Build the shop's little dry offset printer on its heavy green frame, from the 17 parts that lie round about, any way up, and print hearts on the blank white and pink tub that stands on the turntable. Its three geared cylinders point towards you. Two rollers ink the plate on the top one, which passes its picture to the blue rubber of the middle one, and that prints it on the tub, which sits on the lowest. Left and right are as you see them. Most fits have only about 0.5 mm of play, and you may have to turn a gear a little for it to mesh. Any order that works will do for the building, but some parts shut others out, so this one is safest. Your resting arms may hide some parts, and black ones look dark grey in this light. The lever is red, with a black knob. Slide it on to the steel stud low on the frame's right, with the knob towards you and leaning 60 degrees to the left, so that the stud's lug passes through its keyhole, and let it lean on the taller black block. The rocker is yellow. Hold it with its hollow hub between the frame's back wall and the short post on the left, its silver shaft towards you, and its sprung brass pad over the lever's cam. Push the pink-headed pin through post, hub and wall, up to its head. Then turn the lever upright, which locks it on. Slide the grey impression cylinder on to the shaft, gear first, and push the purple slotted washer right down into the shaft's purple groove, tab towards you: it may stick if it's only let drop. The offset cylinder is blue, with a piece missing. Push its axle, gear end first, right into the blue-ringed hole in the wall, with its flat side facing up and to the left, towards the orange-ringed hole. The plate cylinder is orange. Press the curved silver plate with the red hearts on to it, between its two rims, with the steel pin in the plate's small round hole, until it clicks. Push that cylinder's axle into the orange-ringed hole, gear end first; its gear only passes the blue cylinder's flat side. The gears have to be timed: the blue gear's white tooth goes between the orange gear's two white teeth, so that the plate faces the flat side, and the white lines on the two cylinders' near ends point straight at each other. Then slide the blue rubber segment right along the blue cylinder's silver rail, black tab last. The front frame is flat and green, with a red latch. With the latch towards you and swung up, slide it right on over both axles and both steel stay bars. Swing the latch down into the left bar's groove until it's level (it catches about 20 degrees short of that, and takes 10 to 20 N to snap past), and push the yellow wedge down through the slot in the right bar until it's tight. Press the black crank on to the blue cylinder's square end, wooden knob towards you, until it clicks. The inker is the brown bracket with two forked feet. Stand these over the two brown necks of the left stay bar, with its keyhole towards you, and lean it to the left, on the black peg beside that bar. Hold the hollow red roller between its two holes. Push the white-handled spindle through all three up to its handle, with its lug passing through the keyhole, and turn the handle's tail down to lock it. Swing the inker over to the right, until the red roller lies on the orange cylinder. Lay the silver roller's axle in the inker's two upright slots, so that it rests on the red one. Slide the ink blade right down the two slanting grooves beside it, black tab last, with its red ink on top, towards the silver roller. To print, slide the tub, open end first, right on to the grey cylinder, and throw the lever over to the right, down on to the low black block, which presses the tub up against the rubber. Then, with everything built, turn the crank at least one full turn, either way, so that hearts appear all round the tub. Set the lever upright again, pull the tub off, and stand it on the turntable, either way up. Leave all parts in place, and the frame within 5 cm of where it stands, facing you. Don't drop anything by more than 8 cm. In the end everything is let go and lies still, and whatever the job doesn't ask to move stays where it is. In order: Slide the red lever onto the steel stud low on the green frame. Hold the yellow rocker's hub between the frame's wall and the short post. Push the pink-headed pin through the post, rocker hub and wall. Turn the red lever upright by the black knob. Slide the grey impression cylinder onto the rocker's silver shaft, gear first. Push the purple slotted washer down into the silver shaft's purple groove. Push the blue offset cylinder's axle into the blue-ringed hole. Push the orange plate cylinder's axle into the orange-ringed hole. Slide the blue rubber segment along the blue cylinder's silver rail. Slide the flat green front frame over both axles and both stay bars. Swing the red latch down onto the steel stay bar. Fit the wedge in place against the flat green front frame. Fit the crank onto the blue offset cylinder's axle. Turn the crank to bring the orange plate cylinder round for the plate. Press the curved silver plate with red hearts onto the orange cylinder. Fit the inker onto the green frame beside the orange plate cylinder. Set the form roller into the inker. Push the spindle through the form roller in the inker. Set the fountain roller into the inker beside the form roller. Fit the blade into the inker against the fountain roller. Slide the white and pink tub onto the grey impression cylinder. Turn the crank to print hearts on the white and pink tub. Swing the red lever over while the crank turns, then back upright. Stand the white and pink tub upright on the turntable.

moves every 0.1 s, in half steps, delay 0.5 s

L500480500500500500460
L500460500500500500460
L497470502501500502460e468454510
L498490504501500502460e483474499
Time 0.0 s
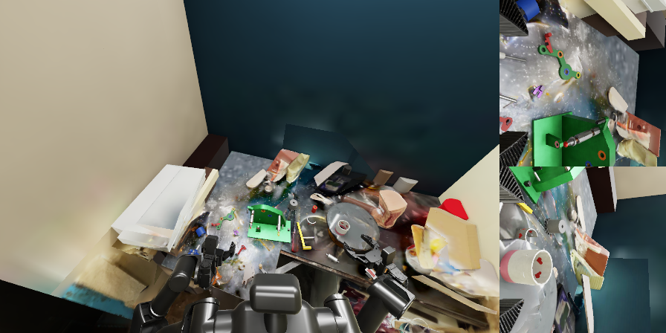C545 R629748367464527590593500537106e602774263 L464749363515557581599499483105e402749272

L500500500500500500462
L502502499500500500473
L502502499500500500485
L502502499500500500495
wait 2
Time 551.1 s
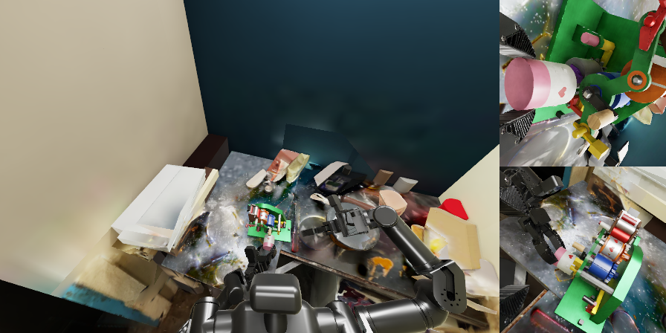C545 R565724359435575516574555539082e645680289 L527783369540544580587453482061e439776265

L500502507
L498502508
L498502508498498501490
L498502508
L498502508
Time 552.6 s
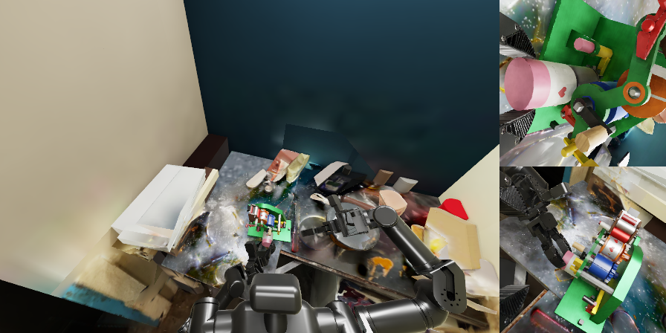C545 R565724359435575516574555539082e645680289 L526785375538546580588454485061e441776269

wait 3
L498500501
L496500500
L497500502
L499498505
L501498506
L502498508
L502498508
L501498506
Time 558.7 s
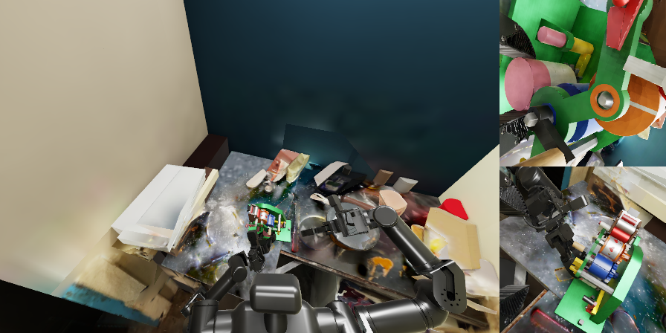C545 R565724359435575516574555539082e645680289 L528786390537546581588454486061e441774286

L500498500500500500522
L500498500500500500522
L500500500500500500519
L500500500500500500509
hold
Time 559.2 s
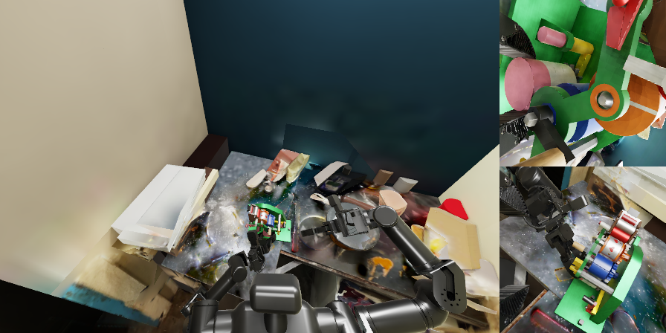C545 R565724359435575516574555539082e645680289 L528786390537546581588455486061e441774286

hold
hold
hold
hold
hold
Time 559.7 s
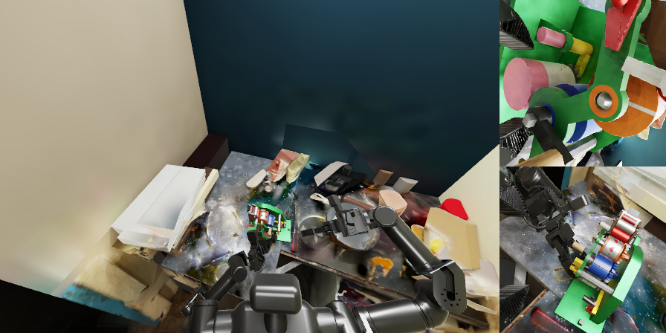C545 R565724359435575516574555539082e645680289 L528786391537546581588455486082e440774286

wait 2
L497494490
L493490481
L489488474
L491494482
L491478466502500499500
L489460443503502498500
L499440428507504496460
L504428425509504495460
L507420426507504491464
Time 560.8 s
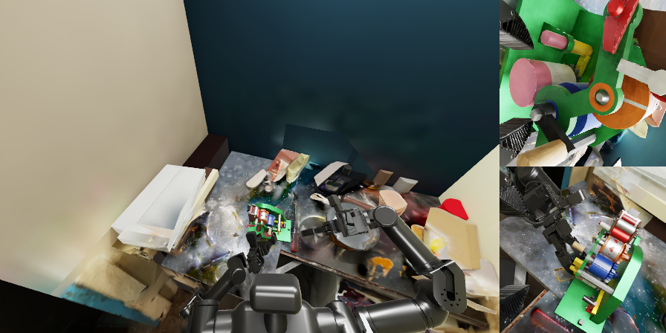C545 R565724359435575516574555539082e645680289 L527783387537545581588455486082e438774283

L504416432503504493482
L490424464495500496493
L476428495489496497500
L481452511
L493476509
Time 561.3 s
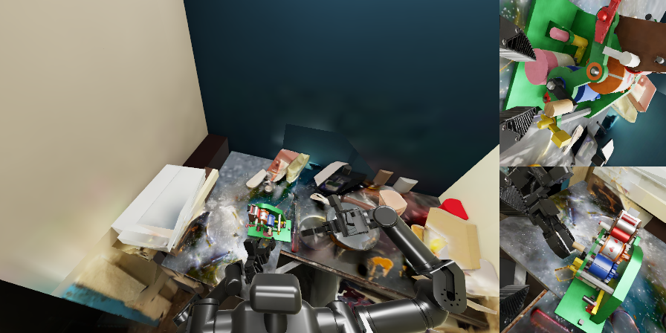C545 R565724359435575516574555539082e645680289 L526768371540539583586452482045e434773279

hold
hold
L504504507
L507508512
L509508515
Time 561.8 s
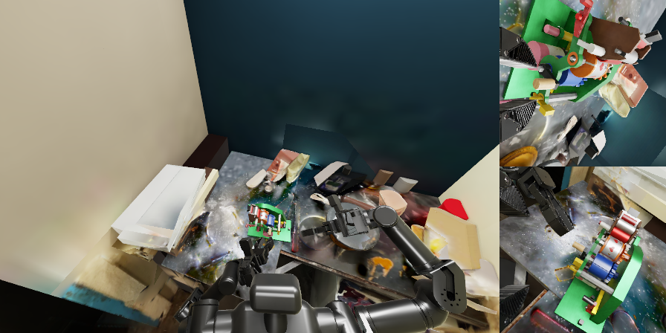C545 R565724359435575516574555539082e645680289 L523755367540543581585450485039e436773283

L509508515
L506504510
L505504509
L505506509
L506506510
L506506510
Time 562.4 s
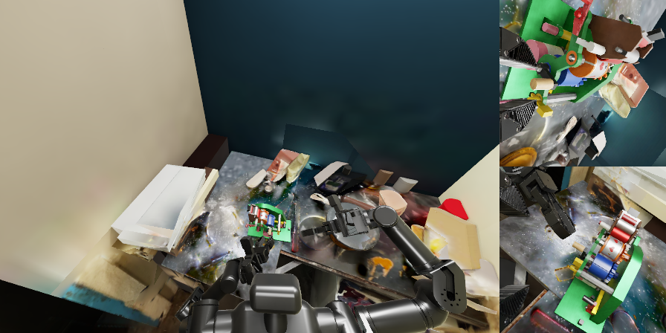C545 R565724359435575516574555539082e645680289 L524756370540543581585450485039e436773284

L505504509
L504506507
L506504506
L506504506
L504502507
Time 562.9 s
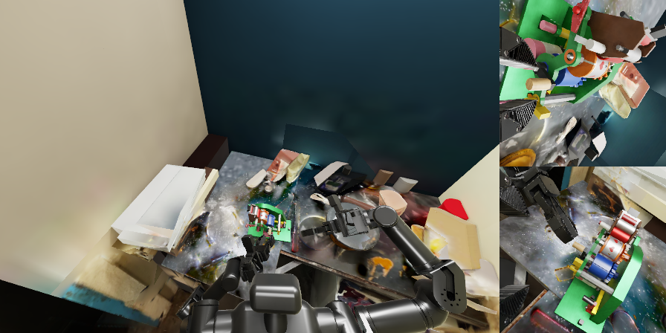C545 R565724359435575516574555539082e645680289 L525758372540543581585450485039e438773285

L504502507
L504502507
L504504507
L503504505
L503504505
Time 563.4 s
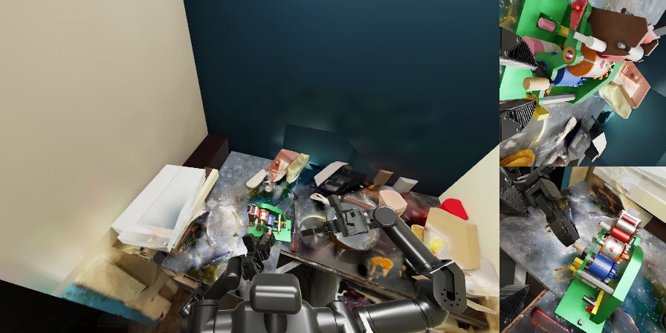C545 R565724359435575516574555539082e645680289 L526759374540543581585450485039e438773285

L504502507
L504502507
L506502506
L504502502
L503502501500502500462
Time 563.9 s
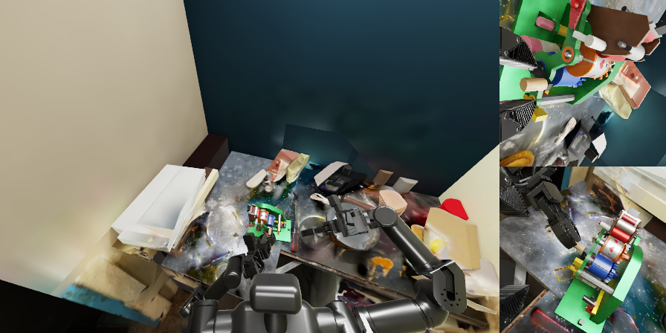C545 R565724359435575516574555539082e645680289 L527759375540543581585450485039e439773286

L501500502500502500462
L498502501501500502472
L498500501501500502485
L498500501500500500485
L498500501500500500485
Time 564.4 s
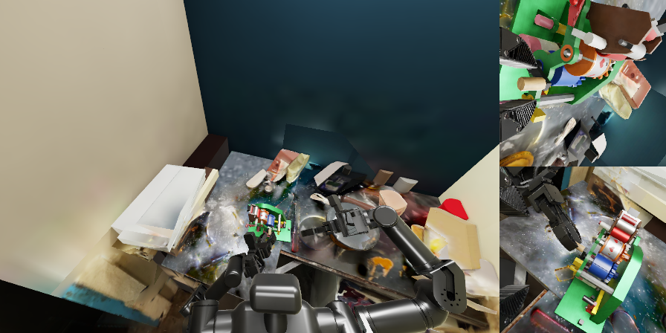C545 R565724359435575516574555539082e645680289 L528760376540543581585449485028e440773287

hold
hold
hold
hold
hold
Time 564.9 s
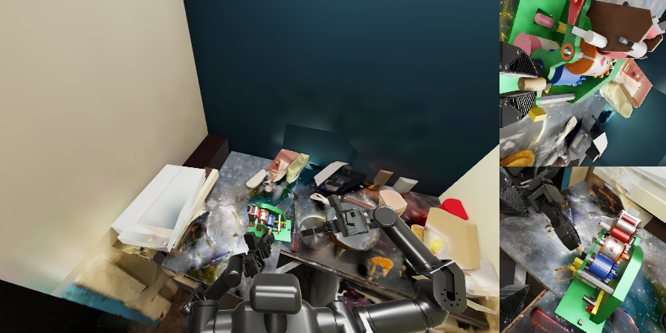C545 R565724359435575516574555539082e645681289 L528760376540543581585450484016e439773287

R497504507e499502503
R488516523498506504500e499504510
R477532544493514509500e499510517
R471552557490520511500e497514525
R467570566488524512500e495520531
R468588571487528513500e495526535
R472602570486532511500e495532538
R479612562485532509500e494536536
R484614551485530509500e493538535
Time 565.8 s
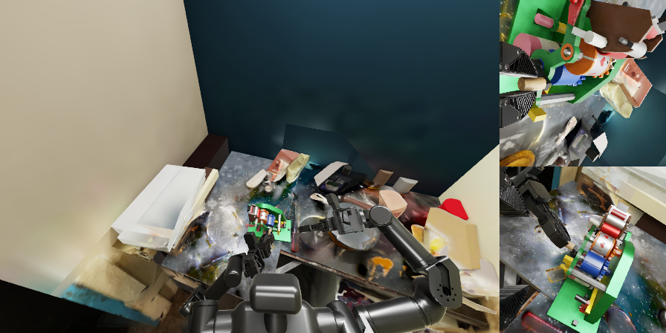C545 R562729368433572520574560531082e645683292 L528760376540543581585450484016e439773287

R489610539485528506500e492538530
R494598529487524505500e494536525
R498578515490518503500e494528517
R499550505494510501500e497518511
R496520500e499508505
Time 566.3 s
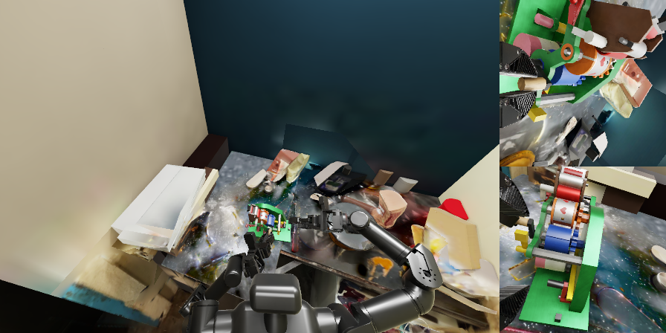C545 R556753387434567533572569503082e643690300 L528760376540543581585450484016e439773287

R496504500
hold
hold
hold
R498502501500500500460
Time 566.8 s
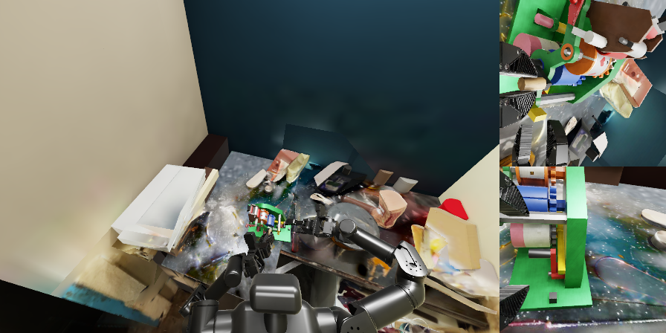C545 R556769392437568537569571488082e642696304 L528760376540543581585450484016e439773287

R499502503500500500460
R499504503500500500460
R499506503500500500469
R498510504500500500482
R497514507500500500490
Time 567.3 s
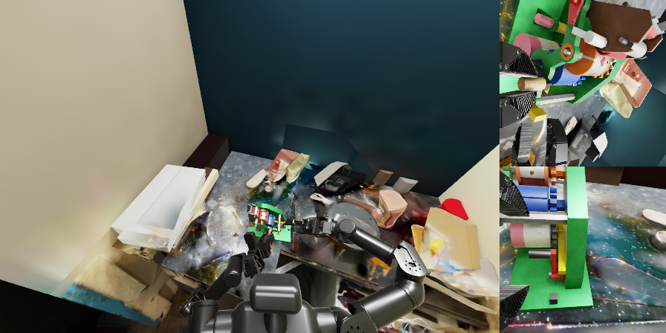C545 R555769392437568537569571488075e642696305 L528760376540543581585450484016e439773287

R494514506
R493514504
R493512504
R493512504
R495510503
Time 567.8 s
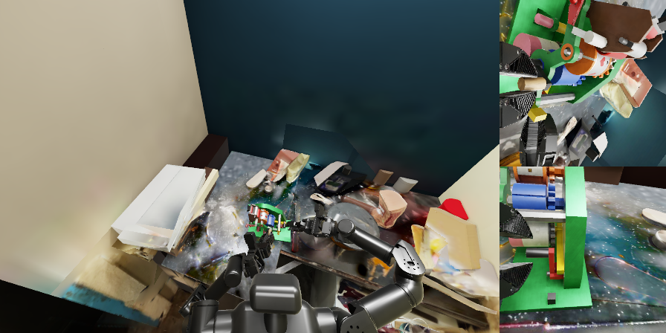C545 R555771393437568537569571488027e642696306 L528760376540543581585450484016e439773287

R495510503
R495508503
R494508501
R497506502
R497506502
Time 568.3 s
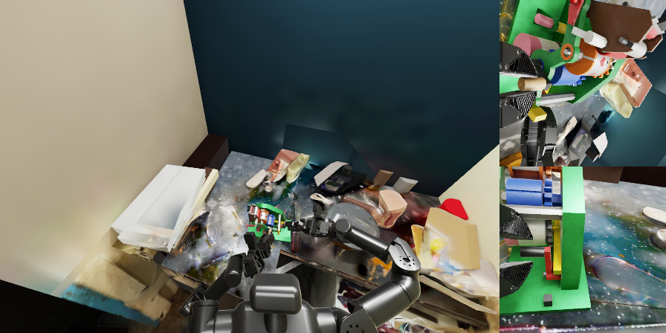C545 R553773394437568537569571488026e640696309 L528760376540543581585450484016e439773287

R497508502
R494508501
R495508503
R495508503
R495510503
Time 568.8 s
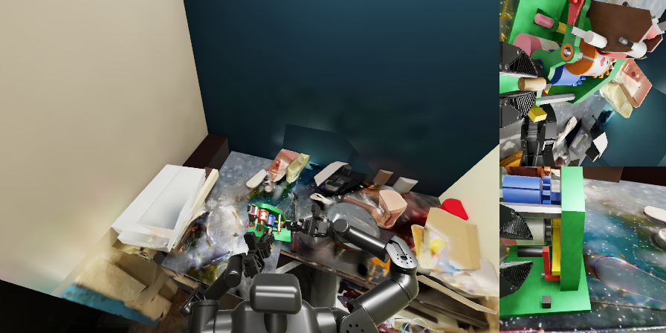C545 R552774395437568537570571488026e639696310 L528760376540543581585450484016e439773287

R496508500
R498504501500500500473
R500502500500500500473
R500502500500500500482
R500502500500500500486
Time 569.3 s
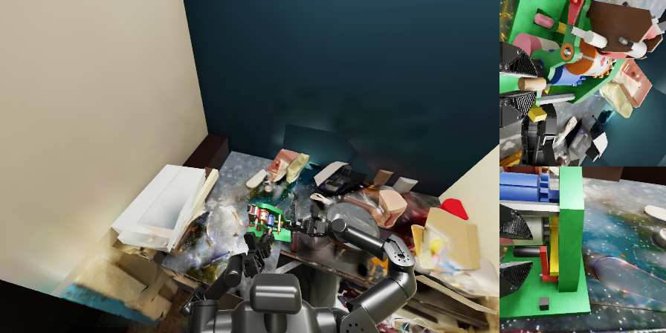C545 R550776396437568537569571488026e638696312 L528760376540543581585450484016e439773287

R500502500500500500486
R500502500500500500486
hold
hold
hold
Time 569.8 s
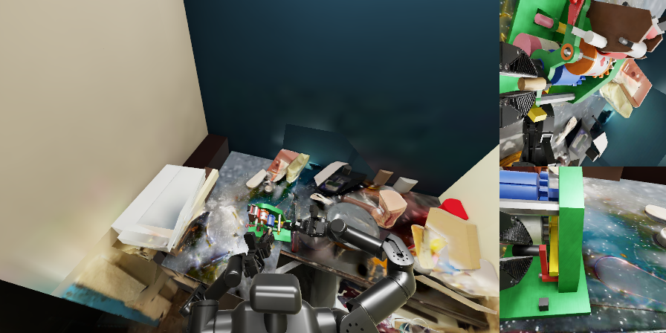C545 R550776396437568537569571488014e638697312 L528760376540543581585450484016e439773287

hold
R506502499
R511502498
R515502498
R519504496
R521506497
R521508497
R521508497
R521510497
R521514497
R519514496
R521516497
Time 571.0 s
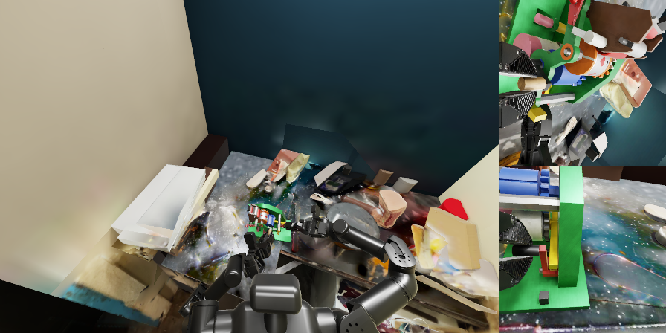C545 R553777395436568537569571489014e639697310 L528760376540543581585450484016e439773287

R521520497
R519520496
R519522496
R519524496
R519526496
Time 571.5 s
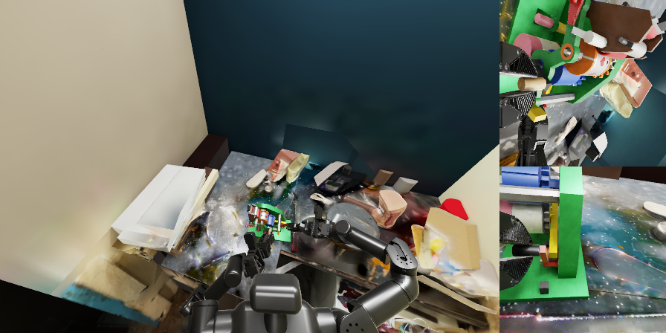C545 R557778395436567537569572489014e640698309 L528760376540543581585450484016e439773287

R514524496
R508520498
R504512500
R502510499
R500508500
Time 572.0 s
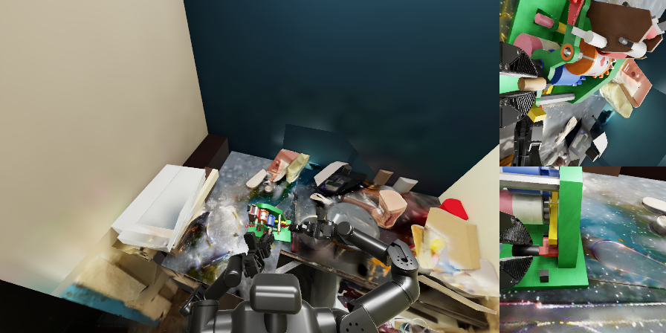C545 R561782394437568537569571489014e641699308 L528760376540543581585450484016e439773287

R500508500
R499508498
R499506498
R500506500
R500506500
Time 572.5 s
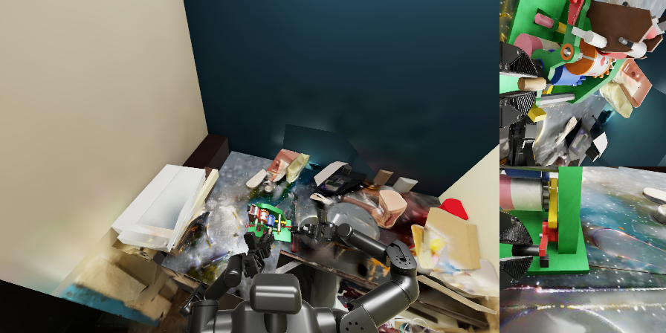C545 R563786394437568537570571488014e641700308 L528760376540543581585450484016e439773287

R497506499
R497506499
R497508499
R497508499
R497506499
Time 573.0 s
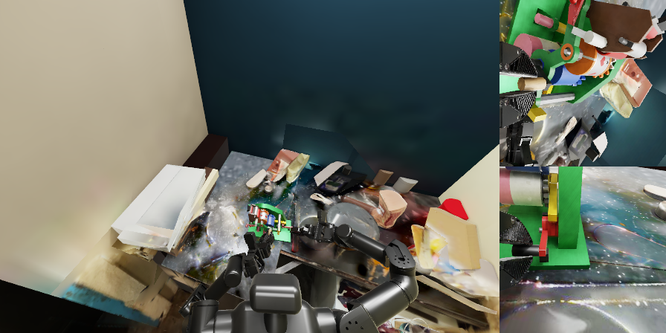C545 R563788394437568537570571488014e641700308 L528760376540543581585450484016e439773287

R497506499
hold
hold
hold
hold
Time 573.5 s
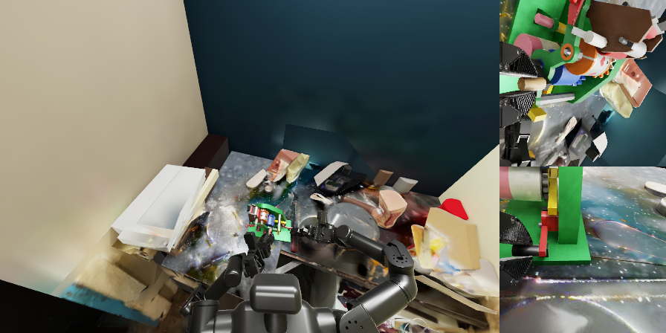C545 R563791394437568537570571488014e640701309 L528760376540543581585450484016e439773287

L494500501
L489498502
L483500503
L481500504
L485502502
L483504503
L481508504
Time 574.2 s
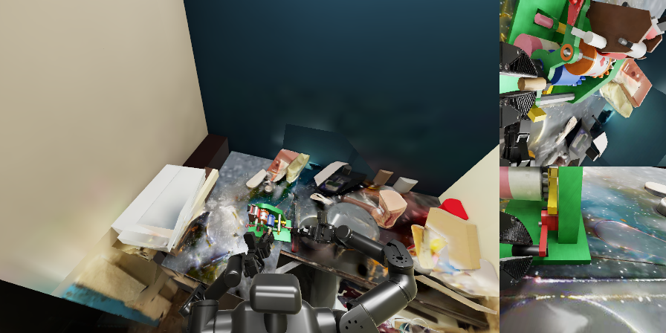C545 R563791394437568537569571488014e640701309 L527760376541543581585450484016e438773287

L479510503
L483508503
L483512503
L485514502
L483518503
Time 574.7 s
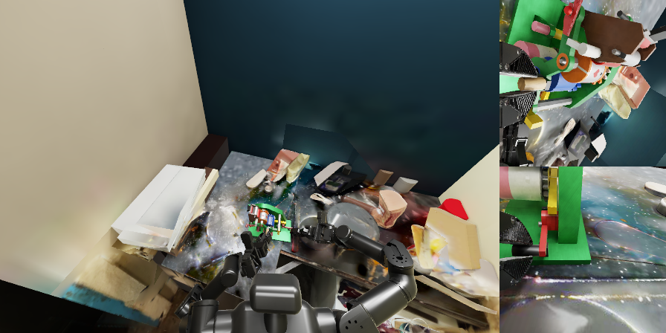C545 R563791394437568537569571488014e640701309 L523760377541543581585450484016e435772286

L488516503
L488520503
L489522502
L489526502
L494522501
